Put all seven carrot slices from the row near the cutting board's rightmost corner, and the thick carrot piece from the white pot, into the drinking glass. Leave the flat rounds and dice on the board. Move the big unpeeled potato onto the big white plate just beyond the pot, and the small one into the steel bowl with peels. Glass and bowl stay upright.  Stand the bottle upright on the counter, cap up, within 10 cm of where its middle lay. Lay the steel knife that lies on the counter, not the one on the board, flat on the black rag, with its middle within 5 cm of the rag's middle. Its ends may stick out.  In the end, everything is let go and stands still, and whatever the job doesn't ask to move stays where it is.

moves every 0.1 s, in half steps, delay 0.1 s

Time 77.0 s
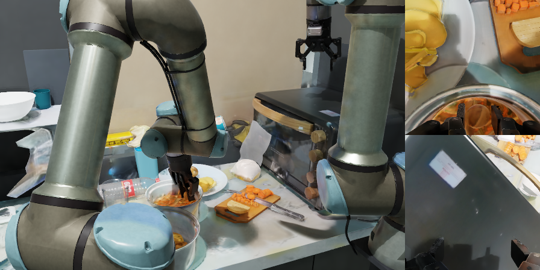C520 R598554555514598515409506541082 L488649509517598511562498421034

L500500502500500500465
L500500500500500500467
L500500500500500500483
L500500500500500500488
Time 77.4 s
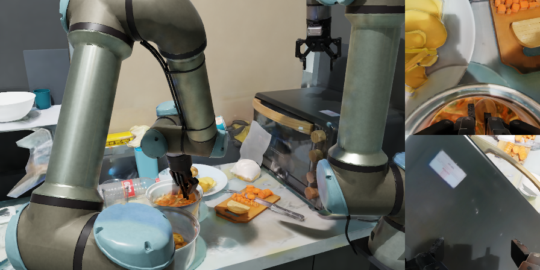C520 R598554555514598515409506541082 L488649509517598511562498421011

L500500500500500500489
L500500500500500500489
L498480498
L493462495
L491428495
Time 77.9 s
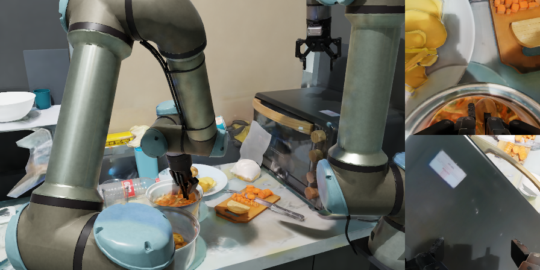C520 R598554555514598515409506541082 L488647509516598511562498421011

L491410493
L481406463501500504490
L472416434499500506490
L457454390493500509490
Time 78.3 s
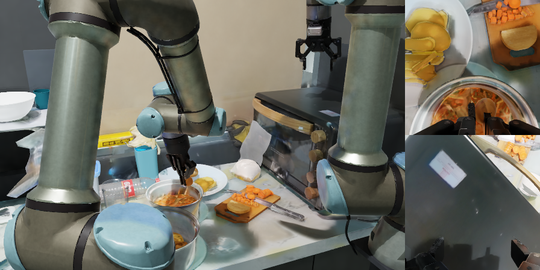C520 R598554555514598515409506541082 L486634507516598511562499421011

L449480371492500510490
L443502356492500512490
L443500358492500514490
L443502356492500514490
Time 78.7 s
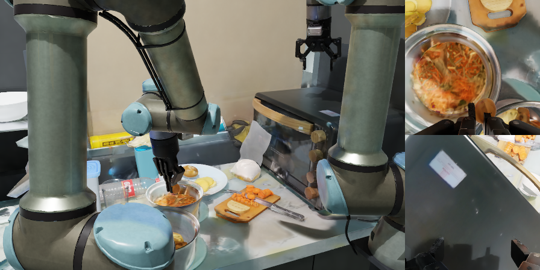C520 R598554555514598515409506541082 L476628481509599506562500421011

L443500356492500514490
L453502380493500509490
L463500405493500507490
L481500450
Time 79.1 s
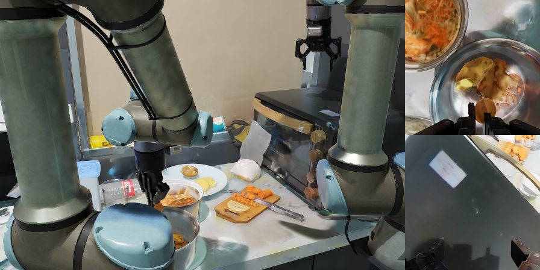C520 R598554555514598515409506541082 L466628457501600501562500421011

L492500479
hold
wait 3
L498526498
L497552496
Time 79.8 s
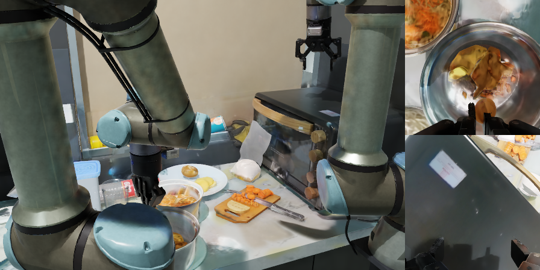C520 R598554555514598515409506541082 L465629453500600500562500421010

L495586495
L495600495
L495592497
L495574497
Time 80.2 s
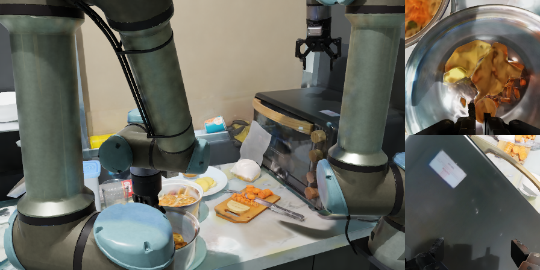C520 R598554555514598515409506541082 L464644452500600500562500421010

L498548498
L498538498
L500518500
L498508498
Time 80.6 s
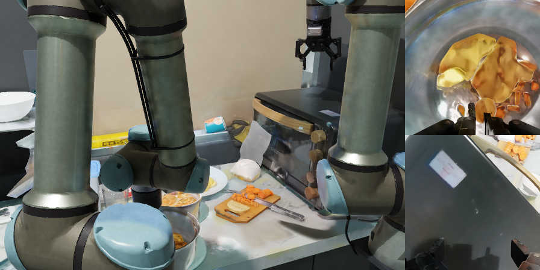C520 R598554555514598515409506541082 L464653452500600500562500421010

hold
hold
L500500500500500500525
L500500500500500500525
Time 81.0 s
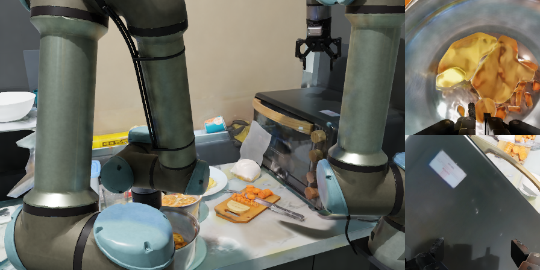C520 R598554555514598515409506541082 L464653452500600500562500421010

L500500500500500500525
L500500500500500500515
hold
hold
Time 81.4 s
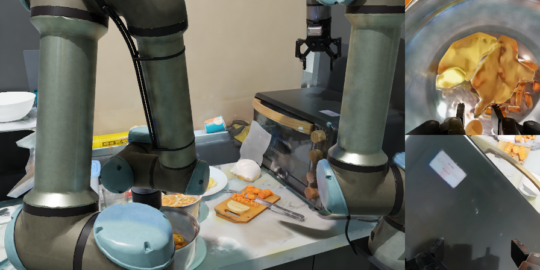C520 R598554555514598515409506541082 L464653452500600500562500421035

hold
hold
hold
L500470500
L500440500
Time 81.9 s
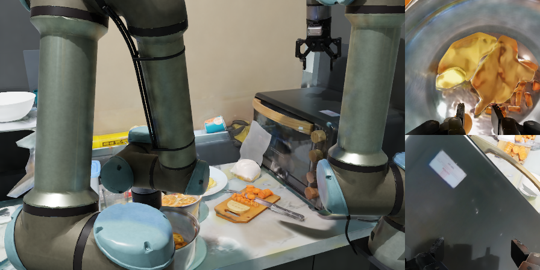C520 R598554555514598515409506541082 L464653452500600500562500421035

L500390502
L502368502
L531374527502516500500
L561402548502530500500
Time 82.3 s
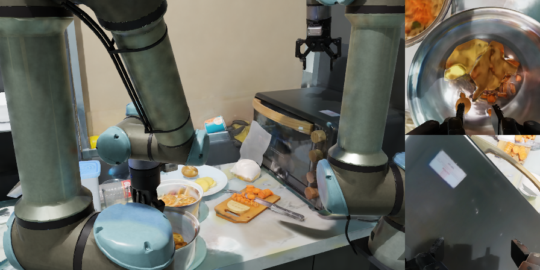C520 R598554555514598515409506541082 L464634452500600500561500421035

L596456575502546500505
L610494585500552500505
L619522591500558500508
L619522591500558500500
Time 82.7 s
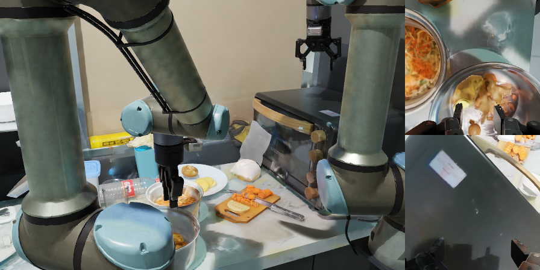C520 R598554555514598515409506541082 L481626465500600500536500407040

L617520589500558500506
L619522591500558500500
L617522591500558500506
L617522589500556500500
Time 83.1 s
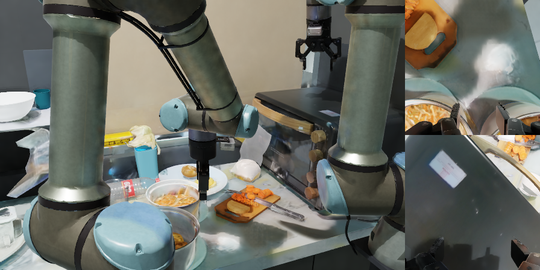C520 R598554555514598515409506541082 L502630481500600500500500400047

L619522591500558500507
L619522589500558500500
L619524589500558500506
L617522589500556500500
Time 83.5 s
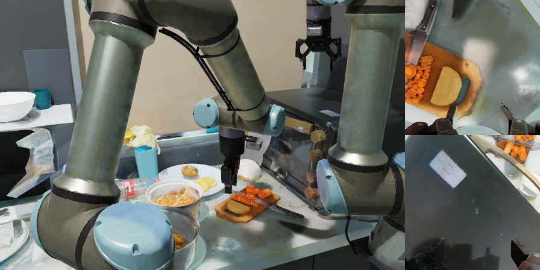C520 R598554555514598515409506541082 L524634498500600501463500407054

L619522589500558500506
L619522589500558500500
L609528581500552502506
L597534570500546502500
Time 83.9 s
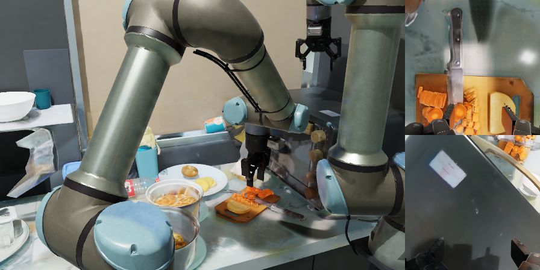C520 R598554555514598515409506541082 L545638514500600501432501426060

L562542544498528500500
L539546524498514500500
L513530506
L507512503
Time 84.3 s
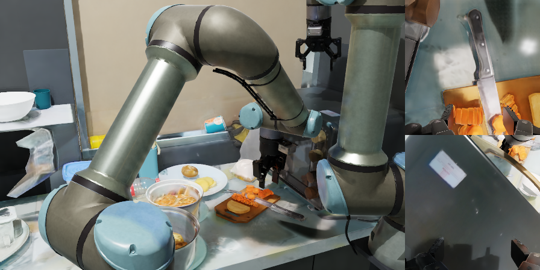C520 R598554555514598515409506541082 L556644522500600500421500438063

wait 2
L506510509
L509520517
L508532523502500498500
L504536522
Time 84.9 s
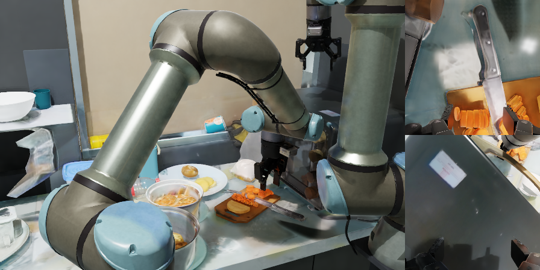C520 R598554555514598515409506541082 L557648524499600500421500439063

L499540518
L496538515
L494532511
L495526509
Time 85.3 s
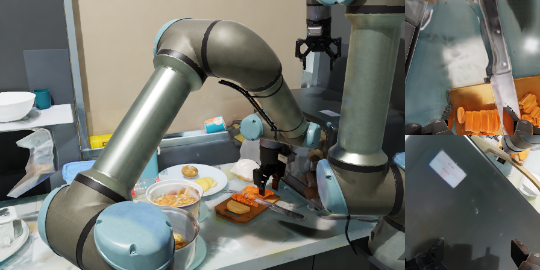C520 R598554555514598515409506541082 L557655527500600501421501439063

L497514505
L498506502
hold
hold
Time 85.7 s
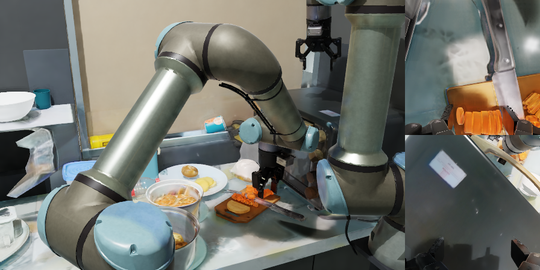C520 R598554555514598515409506541082 L556657528500600501421501439063

L500500500500500500460
L500500500500500500460
L500500500500500500460
L500500500500500500460
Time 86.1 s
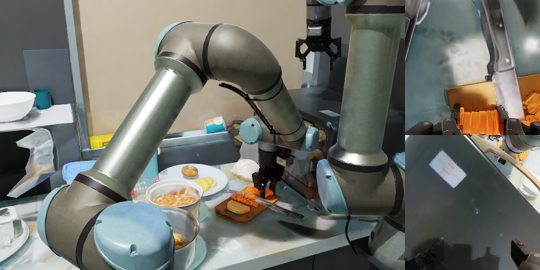C520 R598554555514598515409506541082 L556657528500600501421501439045

L500502500500500500460
L500502500500500500460
L500486500
L500472500
L495444497
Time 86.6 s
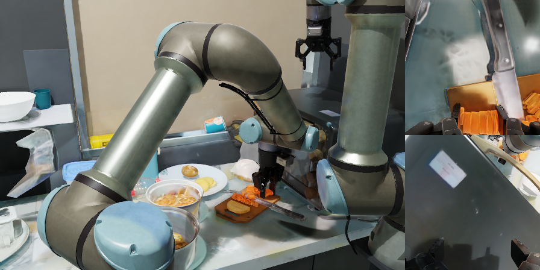C520 R598554555514598515409506541082 L556656527500600501421500439045

L491426493
L464408480500496500490
L440404470500492500490
L399426465500478500490
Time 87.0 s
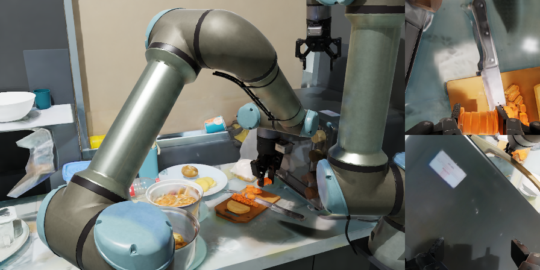C520 R598554555514598515409506541082 L552643525500600500422500438045

L374452465500466500490
L356472464500458500490
L356472464500456500490
L354474464500456500490
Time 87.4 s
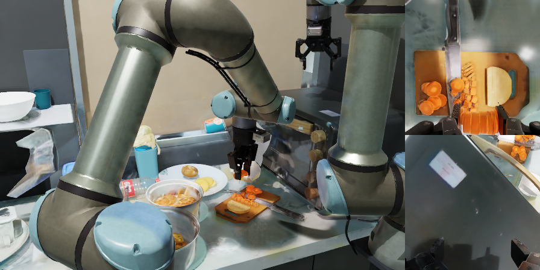C520 R598554555514598515409506541082 L533635519500600500434500425045

L354474464500456500490
L354474464500458500490
L356474464500458500490
L356474466500458500490
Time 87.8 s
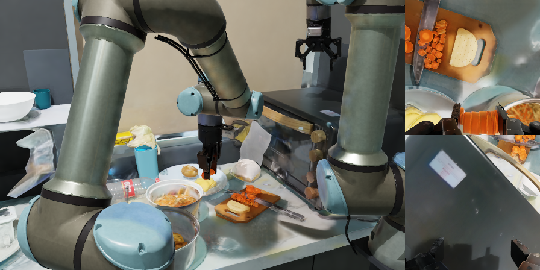C520 R598554555514598515409506541082 L502630512500600500460500408045

L356474464500456500490
L354476464500456500490
L353476462500456500490
L354476464500458500490
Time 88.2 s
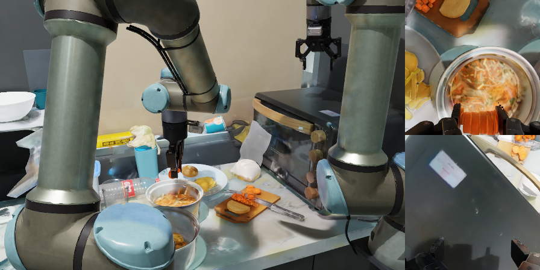C520 R598554555514598515409506541082 L475625505500600500487500401045

L353476462500458500490
L353476462500456500490
L353476462500456500490
L379480470500464500490
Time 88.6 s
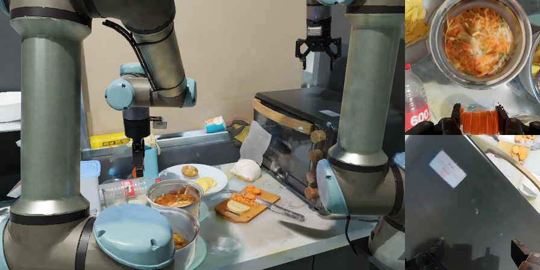C520 R598554555514598515409506541082 L448621499500600500515500401045

L405484476500472500490
L452488490500486500490
L479492496500494500490
hold
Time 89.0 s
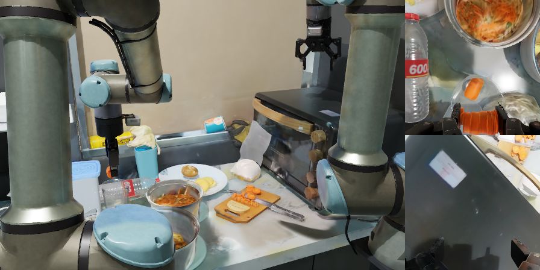C520 R598554555514598515409506541082 L433619495500600499530499405045

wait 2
L500510500
L502520500
L502536498502498500490
L501542496
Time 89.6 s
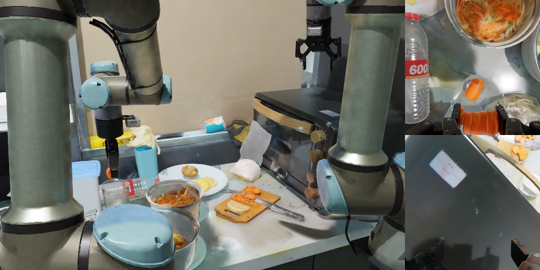C520 R598554555514598515409506541082 L433620495500600500530500405045

L502546498
L500544498
L500536498
L500528498
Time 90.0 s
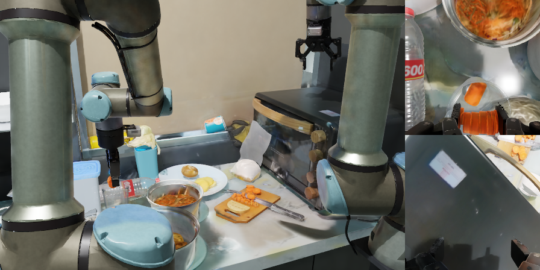C520 R598554555514598515409506541082 L433628495500600501531501405045

L500516498
L500508498
hold
hold
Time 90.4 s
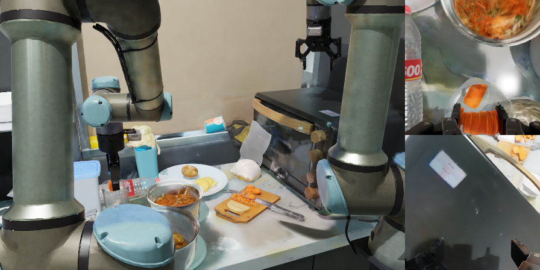C520 R598554555514598515409506541082 L433630495500600501531500405045

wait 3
L500502498500500500514
L500502500500500500507
L500502500500500502507
hold
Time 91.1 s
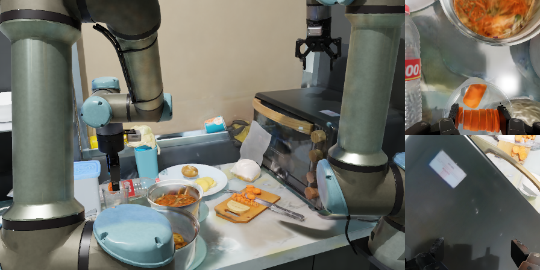C520 R598554555514598515409506541082 L433631494500600500531500405050

hold
hold
hold
hold
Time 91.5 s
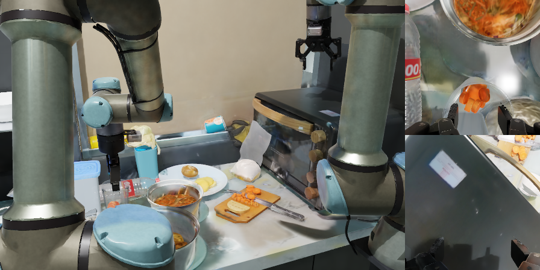C520 R598554555514598515409506541082 L433631494500600500531501405051

hold
hold
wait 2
L500482500
L500464500
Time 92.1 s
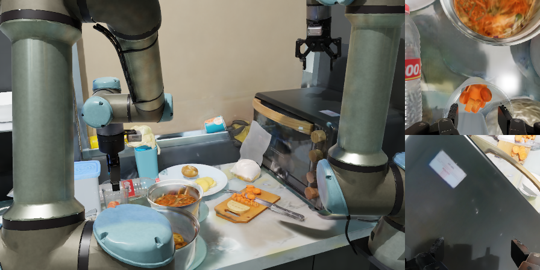C520 R598554555514598515409506541082 L433631494499600500531501405051

L500438502
L501424504
L508452537506494511508
L516488570512486520508
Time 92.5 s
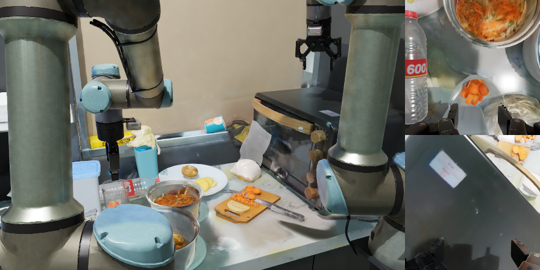C520 R598554555514598515409506541082 L433620495499600501531501405052

L523520596513482528519
L521522598513482528512
L517534597513486526519
L512542593517488526509
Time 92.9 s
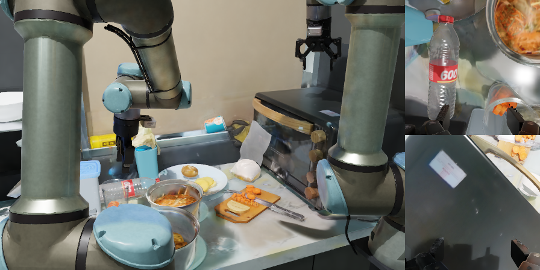C520 R598554555514598515409506541082 L437622511482598508540515409071

L503564577518498523508
L496578562520504523500
L493576542515510518500
L496562533513510514500
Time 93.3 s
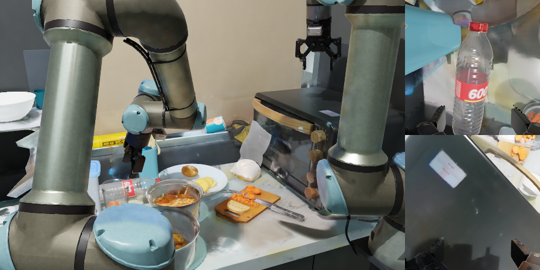C520 R598554555514598515409506541082 L437633525467593519537531413080

L497534519507508507500
L499516506
hold
hold
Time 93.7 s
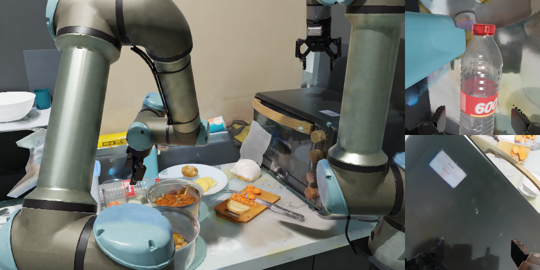C520 R598554555514598515409506541082 L437639528464590525532537413080

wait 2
L490520504498502498500
L481538505496504499500
L473554511496506499500
L474558513496506501500
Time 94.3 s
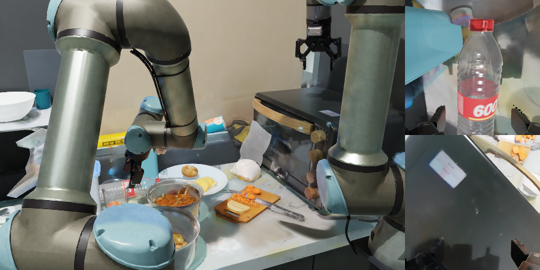C520 R598554555514598515409506541082 L435642528465591524531536412080

L476554514
L480546514
L486534511
L489528508
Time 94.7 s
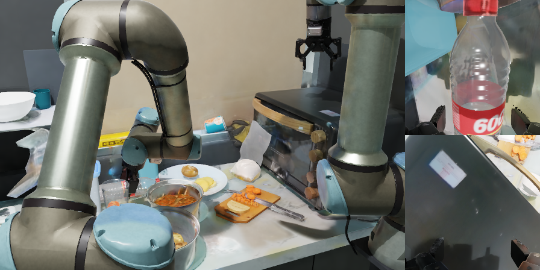C520 R598554555514598515409506541082 L431653531465591523529534411080

L493516505
L497506505
L499500504500500500460
L500500502500500500460
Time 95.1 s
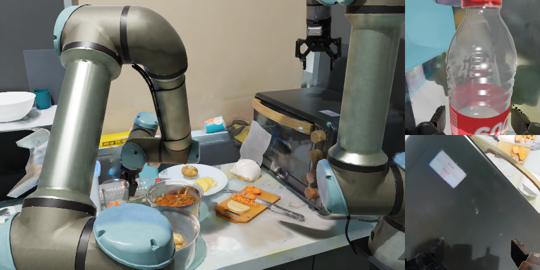C520 R598554555514598515409506541082 L429656531465591523529534411079

L500500502500500500460
L500500500500500500460
L500500500500500500460
L500500500500500500460
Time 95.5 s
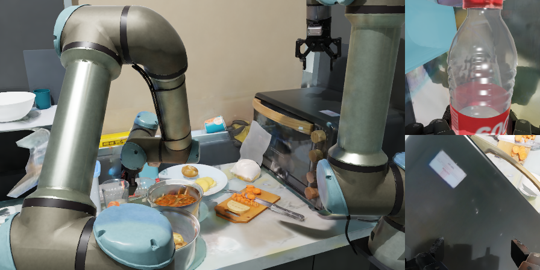C520 R598554555514598515409506541082 L429655532465591524529534411060

L504488497502500498460
L508476497
L516456497524492488490
L522446500545486478490
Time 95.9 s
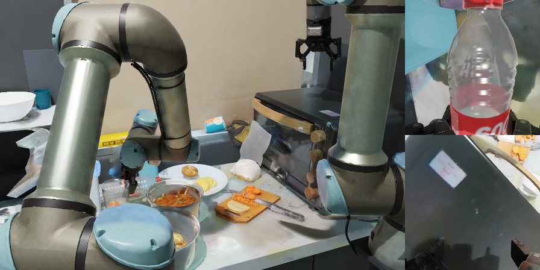C520 R598554555514598515409506541082 L430653531467591525530536411060

L531438501564480469490
L528438499566478468490
L526438496565472466490
L523440494561468465490
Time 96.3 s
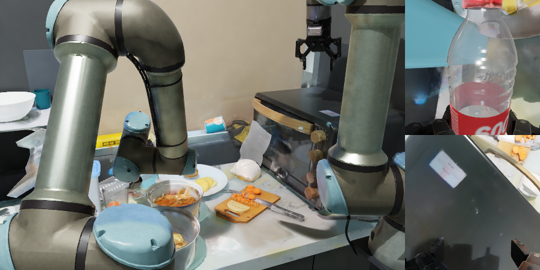C520 R598554555514598515409506541082 L435642531478581555549558435060

L517452493555460464490
L511458492551452465490
L505468491545446468490
L505472491541442469490
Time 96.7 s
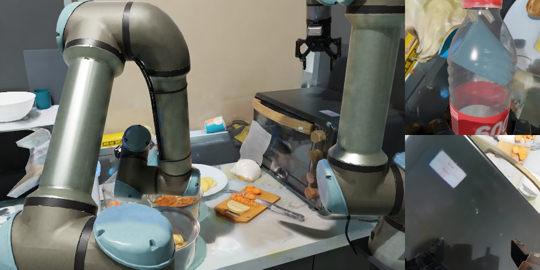C520 R598554555514598515409506541082 L438633530476562574575561474060

L505480493538438471490
L508482497536436472490
L508488499534434474490
L508490501534434476490
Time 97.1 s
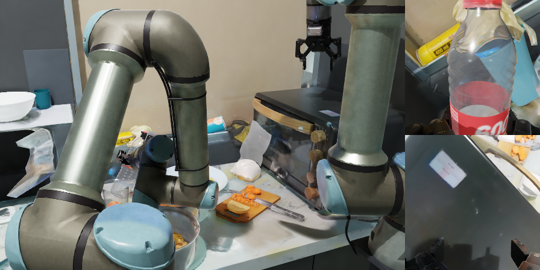C520 R598554555514598515409506541082 L439629529456550574586546520060

L506496499537434477490
L504498499541436481490
L504500501544438482490
L505500503546438484490
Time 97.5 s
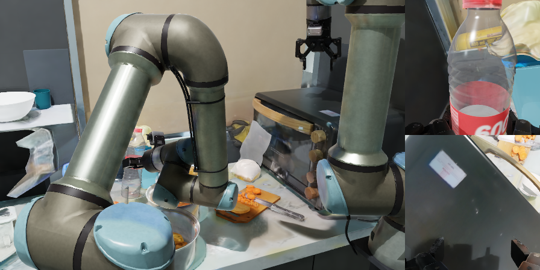C520 R598554555514598515409506541082 L439628528433541562573524563060

L507500505540448487490
L505498505535460490490
L505498503519480495490
L503496504508492499490
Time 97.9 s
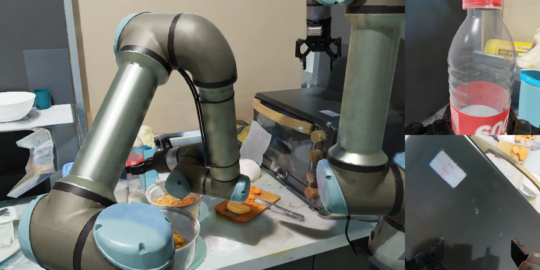C520 R598554555514598515409506541082 L440629529419534547551502586060

L502496502
L503496504
L502496502
L502496502
